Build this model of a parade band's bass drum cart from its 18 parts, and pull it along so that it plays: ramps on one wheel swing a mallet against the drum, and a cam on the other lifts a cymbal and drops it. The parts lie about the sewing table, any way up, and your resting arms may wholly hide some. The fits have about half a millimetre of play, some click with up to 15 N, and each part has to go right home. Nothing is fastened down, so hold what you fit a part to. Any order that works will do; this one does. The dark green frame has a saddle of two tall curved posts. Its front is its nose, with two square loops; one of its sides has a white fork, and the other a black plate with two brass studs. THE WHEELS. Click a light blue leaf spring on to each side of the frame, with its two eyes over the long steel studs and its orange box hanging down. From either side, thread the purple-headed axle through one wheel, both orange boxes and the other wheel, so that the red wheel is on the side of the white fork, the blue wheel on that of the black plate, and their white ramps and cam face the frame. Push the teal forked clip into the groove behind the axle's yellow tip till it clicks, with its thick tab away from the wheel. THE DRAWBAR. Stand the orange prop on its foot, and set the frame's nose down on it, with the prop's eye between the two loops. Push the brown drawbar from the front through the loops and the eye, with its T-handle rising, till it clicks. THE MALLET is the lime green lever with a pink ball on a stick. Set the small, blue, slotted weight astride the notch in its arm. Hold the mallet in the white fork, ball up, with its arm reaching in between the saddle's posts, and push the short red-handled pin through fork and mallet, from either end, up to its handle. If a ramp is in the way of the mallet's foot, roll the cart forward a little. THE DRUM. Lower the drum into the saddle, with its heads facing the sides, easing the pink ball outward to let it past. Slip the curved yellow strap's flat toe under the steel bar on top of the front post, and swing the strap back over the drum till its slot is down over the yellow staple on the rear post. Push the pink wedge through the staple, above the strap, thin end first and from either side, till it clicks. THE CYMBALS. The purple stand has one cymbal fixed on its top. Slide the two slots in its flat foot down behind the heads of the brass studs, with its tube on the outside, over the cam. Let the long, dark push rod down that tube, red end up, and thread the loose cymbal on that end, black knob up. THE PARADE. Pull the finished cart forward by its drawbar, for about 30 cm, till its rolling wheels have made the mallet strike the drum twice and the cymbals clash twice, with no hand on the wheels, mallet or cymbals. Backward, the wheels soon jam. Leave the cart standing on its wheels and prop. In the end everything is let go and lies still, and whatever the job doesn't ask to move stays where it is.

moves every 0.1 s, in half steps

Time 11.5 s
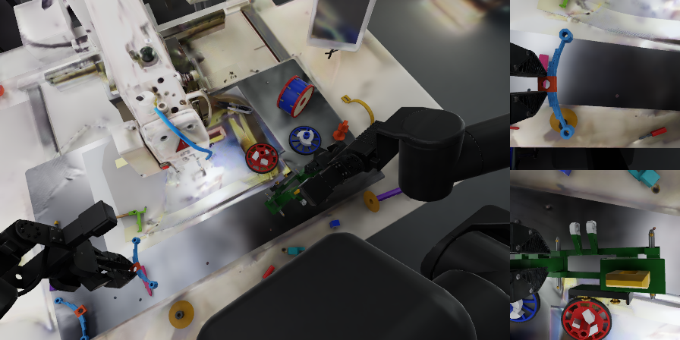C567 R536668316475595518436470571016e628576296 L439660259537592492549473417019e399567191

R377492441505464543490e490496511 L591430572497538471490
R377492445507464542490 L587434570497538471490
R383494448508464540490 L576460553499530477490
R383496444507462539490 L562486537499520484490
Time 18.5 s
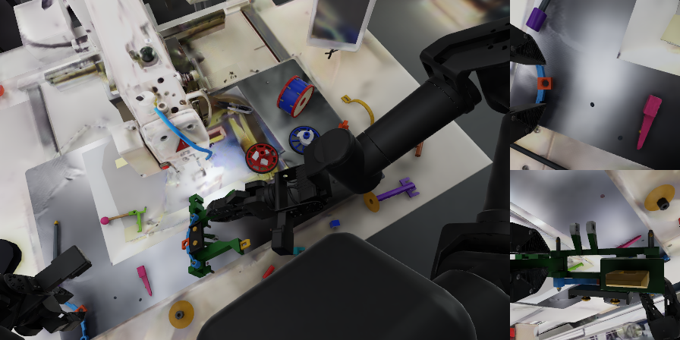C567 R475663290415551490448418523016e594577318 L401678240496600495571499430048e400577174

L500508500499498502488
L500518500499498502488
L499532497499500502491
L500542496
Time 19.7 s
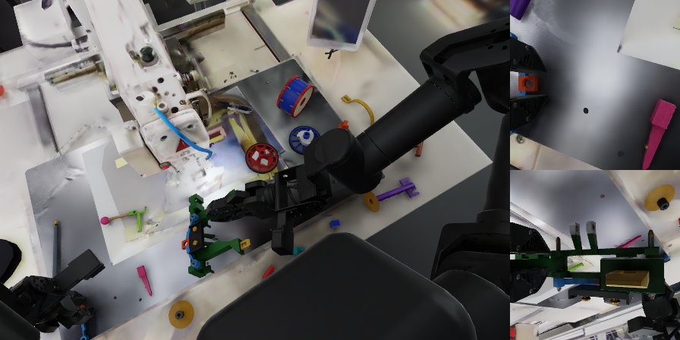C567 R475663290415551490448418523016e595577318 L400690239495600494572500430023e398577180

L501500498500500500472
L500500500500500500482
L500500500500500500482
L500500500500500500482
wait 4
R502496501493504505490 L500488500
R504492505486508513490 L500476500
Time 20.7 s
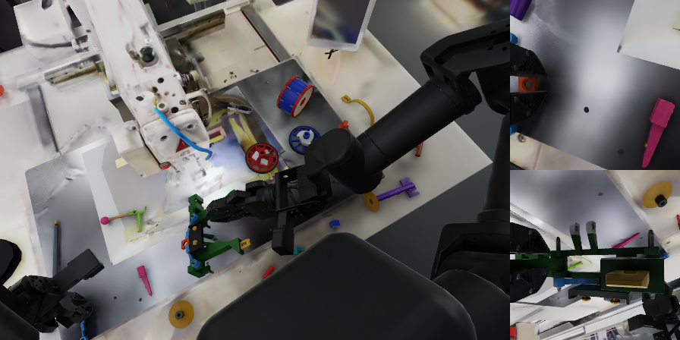C567 R475662290413548490451417527016e596579318 L401688239495600494572500430019e399577179

R509486509471514525490 L508456511504494493490
R513484514458520532490 L516444522508490484490
R518484518450524535490 L531438545519480472490
R517484515448524539490 L545440562526472459490
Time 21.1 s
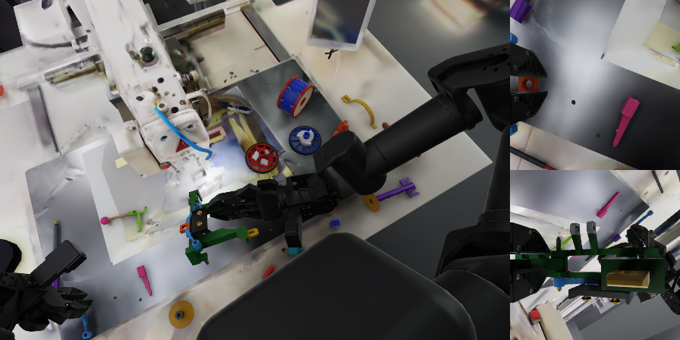C567 R477656293403522492478420556016e601588316 L407678244512599502578492438019e401580171

R518484514448524539490 L555438567531466453490
R518490514448524536490 L562440564533464450490
R517486511447524540490 L572440557532464447490
R516486508447524540490 L572438553532464447490
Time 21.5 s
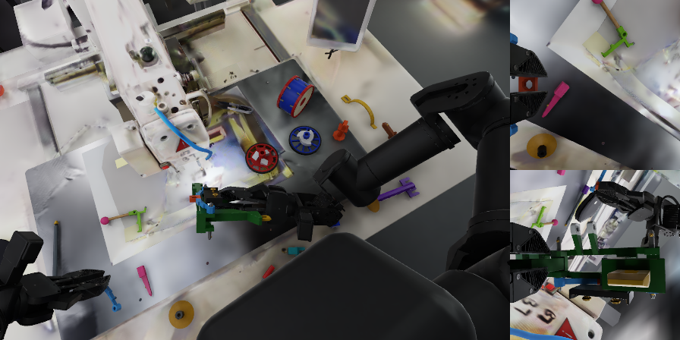C567 R480651297401491508512445583016e599601314 L422666256544585530585472455019e405590161

R515490506449522537490 L573438549533464450490
R512488506452520536490 L576440549532464447490
R510494503465514524490 L579440548532466447490
R505496498476508517490 L577440547532464447490
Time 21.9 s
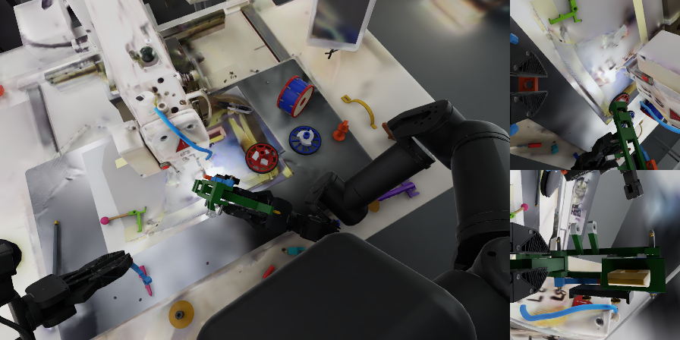C567 R483649299407475526532476592016e593613311 L438654266559554560580449468019e417607151

R503498499488504510490 L580440546530466446490
L581440544530466446490
L583442539531466444490e632604472
L587444532531466444490e658596474
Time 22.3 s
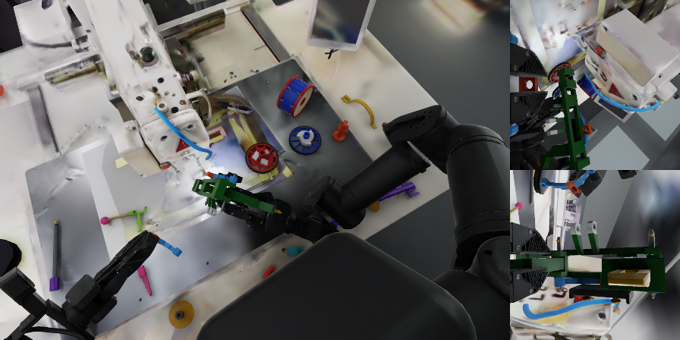C567 R483649299408473528534480592016e592615310 L453641275554516582563428472019e439626144

L590444522531466444490
L592446509530468446490
L579460512520476456490
L564466520514484469490
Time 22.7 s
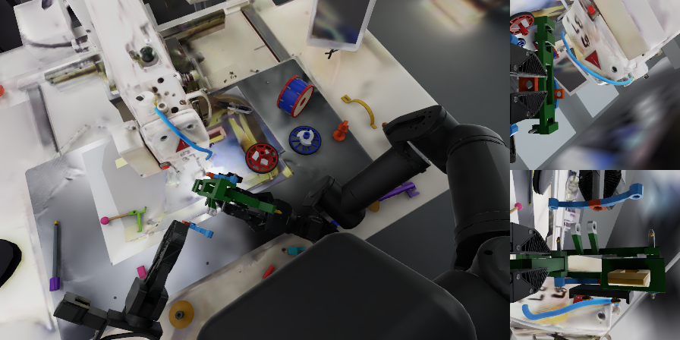C567 R483649298408473528534480592016e592615310 L469632279536485592544416469019e470636141

L537478524508492484490
L522488523504498493490e493504505
L506494514e476500499
L508498502
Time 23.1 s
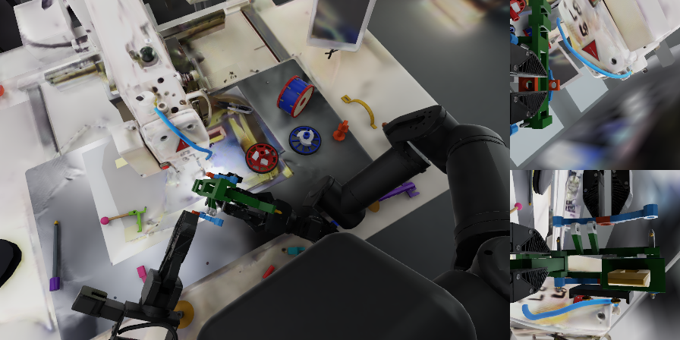C567 R483649298408473528534480592016e592615310 L473630282533481592541415467019e473637142

hold
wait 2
L500498504500502500490
L499496506500506500490
L501498507
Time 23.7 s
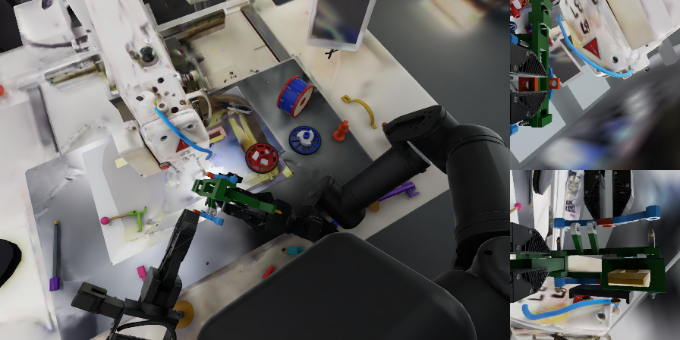C567 R483649298408473528534480592016e592615310 L473629283535480592539414467019e471637143

L499500506
L502500510e481500501
L505498512e480502503
L507496513
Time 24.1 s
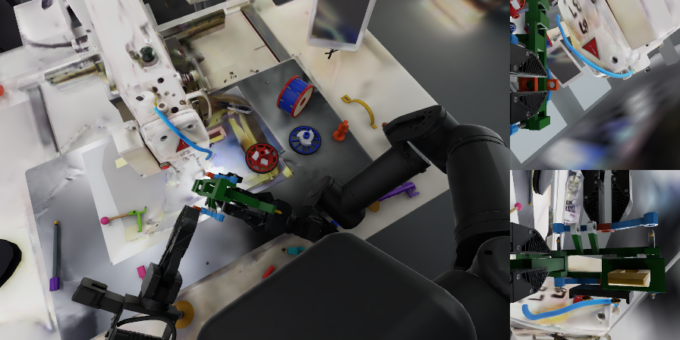C567 R483649298408473528534480592016e592615310 L474629285536481591540414467019e468638144

L504496513
L504496513
L504496513
L506496514
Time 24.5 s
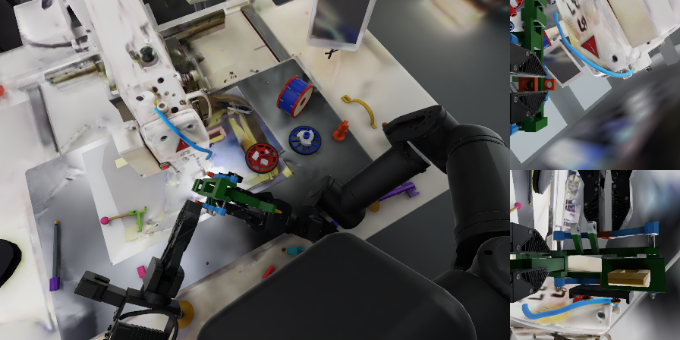C567 R483649299408473528534480592016e592615310 L474628287536481591540415467019e467640146

L506496514
L505496512e487504507
L503496511e487502504
L505498512
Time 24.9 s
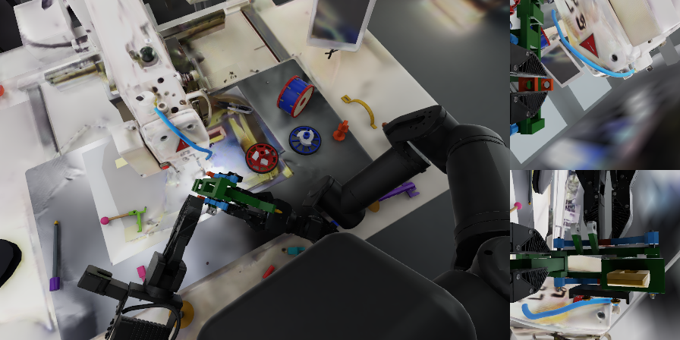C567 R483649299408473528534480592016e592615310 L475628290536481591540414467019e466641148

L503498506
hold
hold
hold
L500500500501500498514
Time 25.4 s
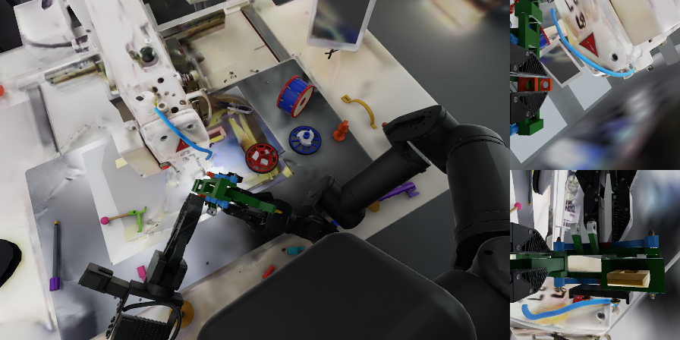C567 R483649298408473528534480592016e592615310 L476628290536481591539414466019e465642148

L500500500501500498512
L500500500500500500510
hold
hold
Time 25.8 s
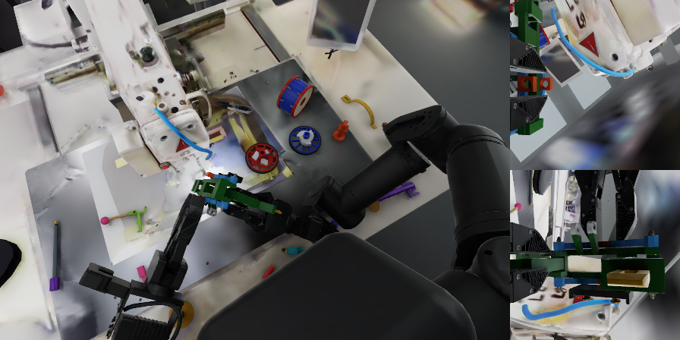C567 R483649298408473528533480592016e592615310 L476628290536480591539414466029e466642148

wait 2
L496502491
L491504482
L483508464
L474510450
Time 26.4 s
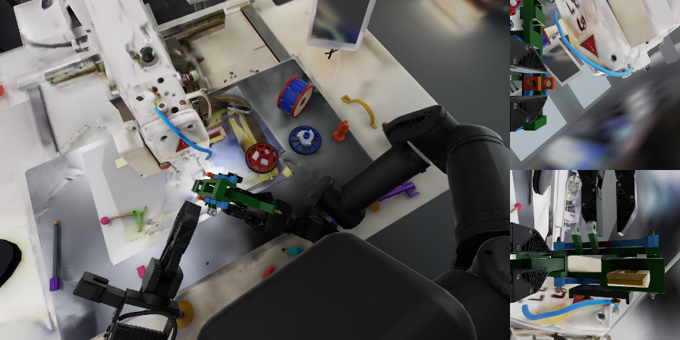C567 R483649298408473528533480592016e592615310 L473628285536480591539415466029e465638144

L446510452497494501500
L425506459496492500500
R510502503497500489490 L401500469496488500500
R521506504495500479490 L384500476494488499500
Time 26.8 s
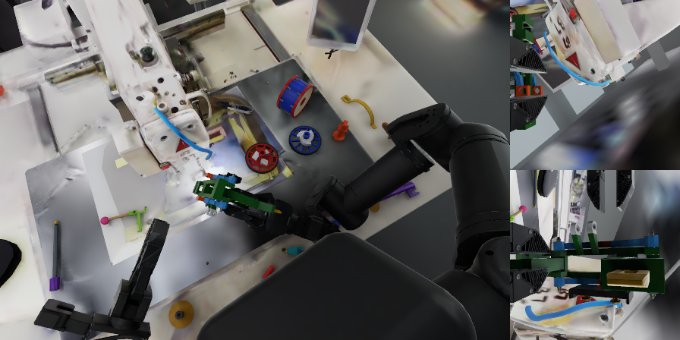C567 R483649298407476528533480592016e594614310 L460629278531481593540414469029e463632138

R543510509493502462490 L378498479494488499500
R555514511488502449490 L377498481495486502500
R568510513486502441490 L384496480495486502500
R569506515485502438490 L388494480496488500500
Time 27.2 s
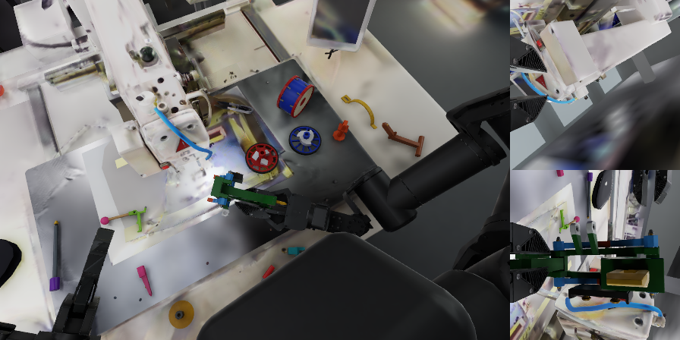C567 R495656299406521527523477595016e617595304 L433628274521485597542412477029e455628137

R569500518484504440490 L417496486497492501500e477496506
R567492519487504443490 L443498493497494501500e486502506
R563488522488504444490 L472496497
R560488522489502443490 L491498500
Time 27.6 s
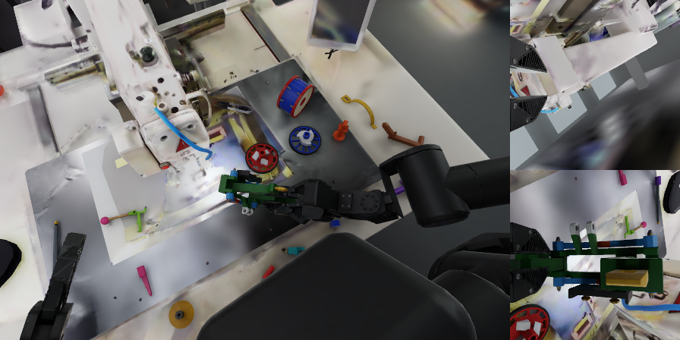C567 R509661300424560523516482597016e637588284 L423627272517486598543412480029e452627137

R557490521490498441490 L500498500
R554492526493496440490
R561500530493496435490e396406613
R563504531491498435490
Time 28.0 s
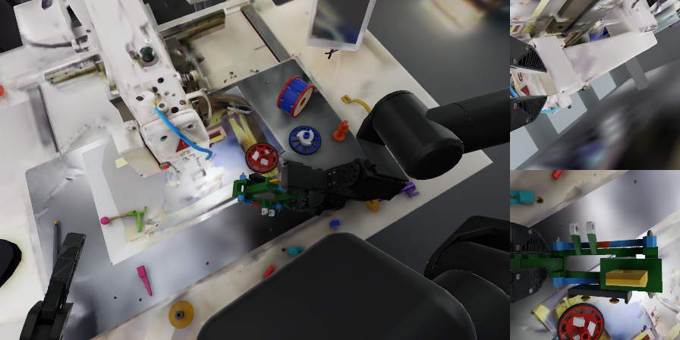C567 R526663301464592512507490599016e620573303 L423627272517486598543412480029e452627137

R559506529490498436490
R563510526488500435490
R560516522488500440490
R558522519487500442490
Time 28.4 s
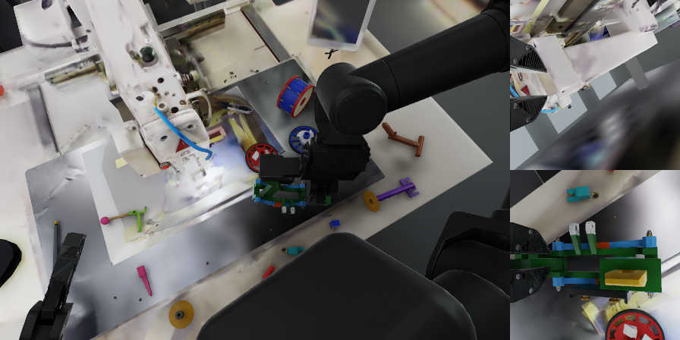C567 R537665304502600504503496600016e597560314 L423627272517486598542412480029e451627137

R543534513491502457490
R529544509494502472490
R518538500496502487490
R508530497
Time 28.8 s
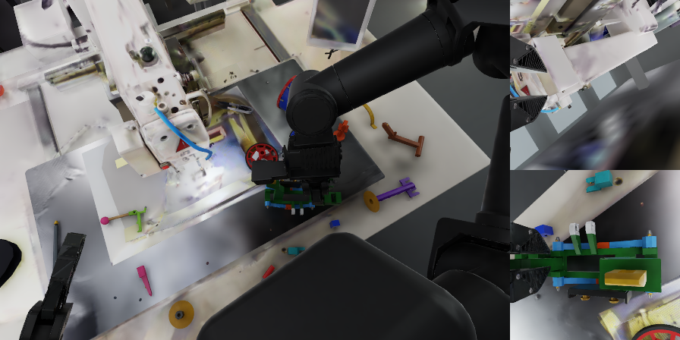C567 R543673305524597500503500600016e581560318 L423627272517486597542412480029e451627137

R503516499
R503506499
hold
hold
R499504502
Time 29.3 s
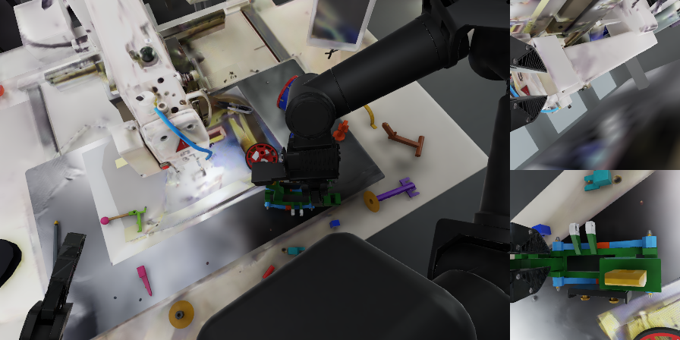C567 R543675305524597499503500600016e580561319 L423627272517486597542412480029e451627137

R495508502501500498490
R496510500
R500508500
R502506501
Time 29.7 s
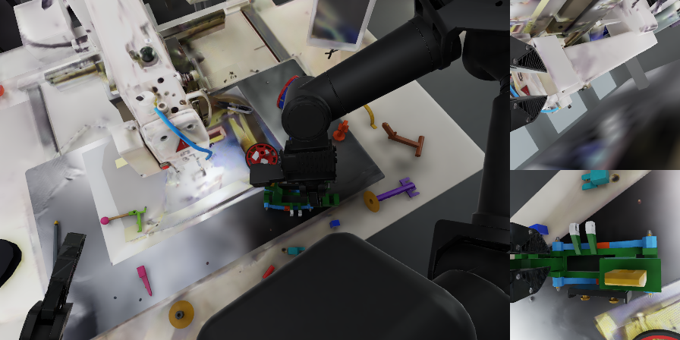C567 R543676305525597500503500600016e578561319 L423627272517486597542412480029e451627137

hold
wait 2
R502502501501502498514
R502502501501502498514
R502502501500500500513
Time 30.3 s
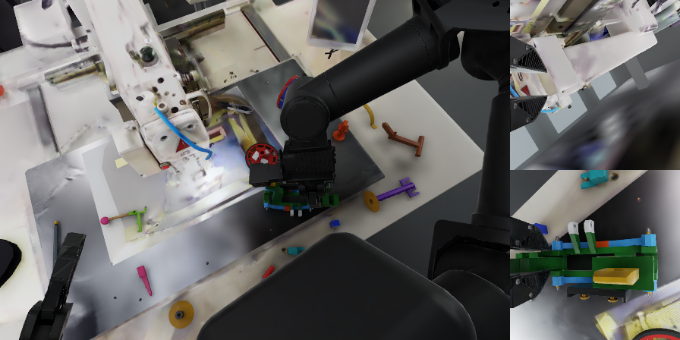C567 R543676305525597500504499600024e578561319 L423627272517486597542412480029e451627137

R500500500500500500505
hold
hold
hold
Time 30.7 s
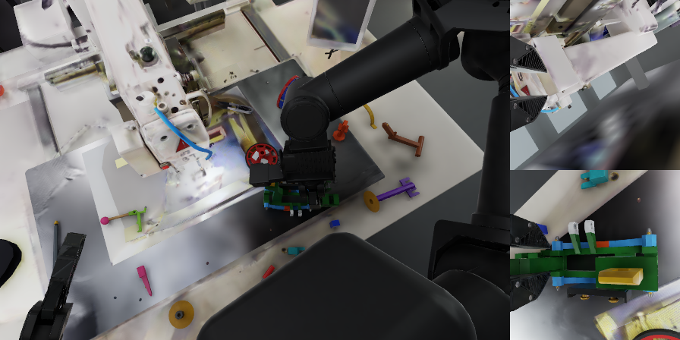C567 R543676305525597500504499600029e578561319 L423627272517486597542412480029e451627137

hold
R497490501
R496478500
R487456502
R482440504
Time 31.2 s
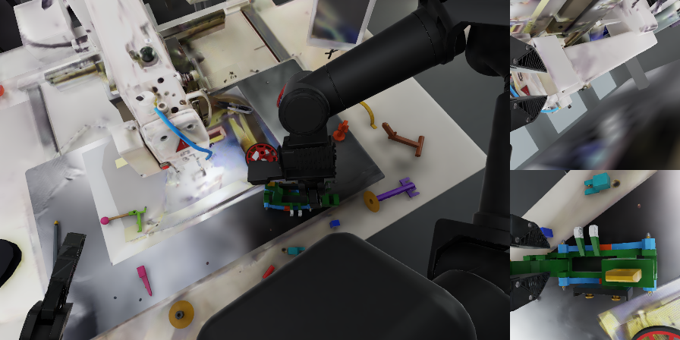C567 R542672305526597499504500600029e578559319 L423627272517486597542412480029e451627137

R469448520501504512500
R460462533500510522500
R454486562498518539524
R448504583497524553524e626550482
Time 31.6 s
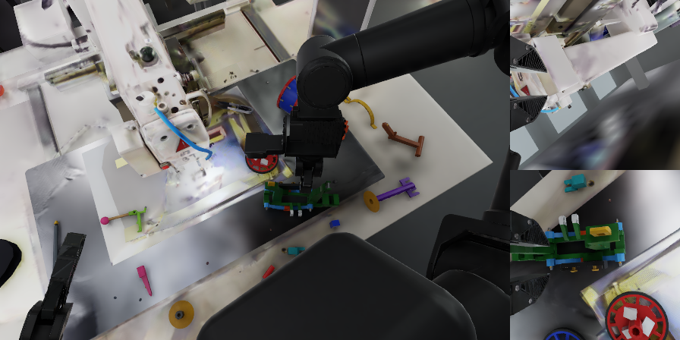C567 R533665314505600497511502599041e591559315 L423627272517486597542412480029e451627137

R470506602497528557518e643562464
R488498611500524556506
R519490611504522549500
R545486604507520542500
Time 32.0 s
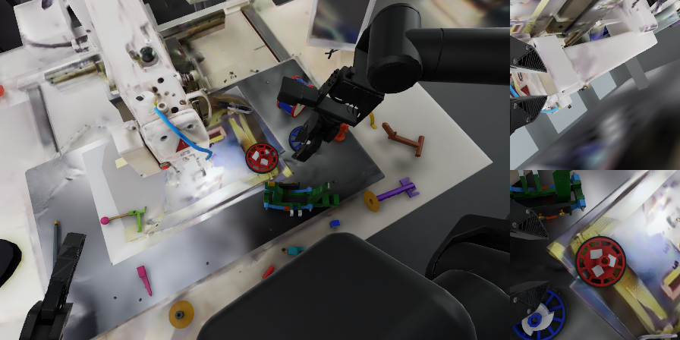C567 R533664338468595501525507597052e617572305 L423627272517486597542412480029e451627137

R574484592509516534500
R594484580509514525500
R605486562510512516500
R614490550510512512500
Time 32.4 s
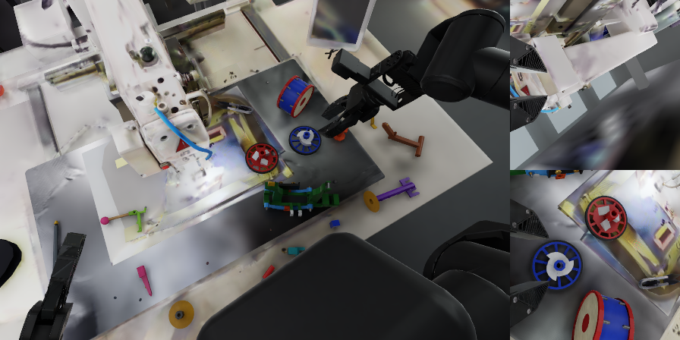C567 R552662353454588511531504595052e634583288 L423627272517486597542412480029e451627137

R616494533510510507500
R615500521507508504500
R584514512504506500500
R556526509503506499500e510524467
